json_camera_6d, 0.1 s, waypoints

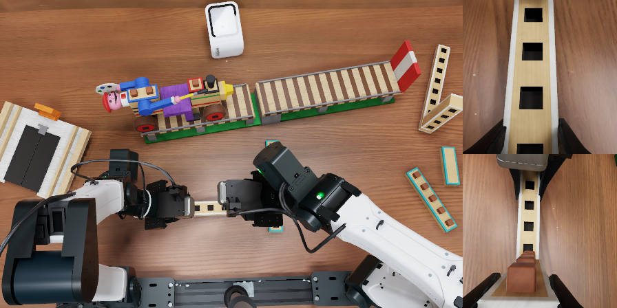R 18 98 785, -59 17 79, -2 -98 20, 31. L -106 128 895, 70 20 68, 3 95 -31, 31. Camera 910, 1 -31 -95
{"right": {"position": [0.018, 0.098, 0.785], "rotation": [-0.808, -0.100, -0.581, -0.022, -0.980, 0.199], "gripper": 0.031}, "left": {"position": [-0.106, 0.128, 0.895], "rotation": [0.709, -0.242, -0.662, 0.031, 0.949, -0.314], "gripper": 0.031}}

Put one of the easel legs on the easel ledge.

{"right": {"position": [0.034, 0.117, 0.801], "rotation": [-0.845, -0.145, -0.515, 0.003, -0.964, 0.266], "gripper": 0.000}, "left": {"position": [-0.106, 0.128, 0.895], "rotation": [0.713, -0.243, -0.658, 0.032, 0.949, -0.315], "gripper": 0.000}}
